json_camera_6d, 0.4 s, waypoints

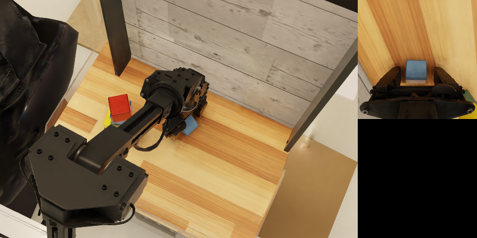R 11 5 796, 0 36 93, -68 68 -26, 48. Camera 764, 0 -35 -94
{"arm": {"position": [0.011, 0.005, 0.796], "rotation": [0.731, 0.636, -0.246, -0.682, 0.683, -0.262], "gripper": 0.048}}

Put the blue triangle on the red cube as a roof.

{"arm": {"position": [0.011, 0.007, 0.799], "rotation": [0.731, 0.636, -0.247, -0.682, 0.681, -0.265], "gripper": 0.019}}
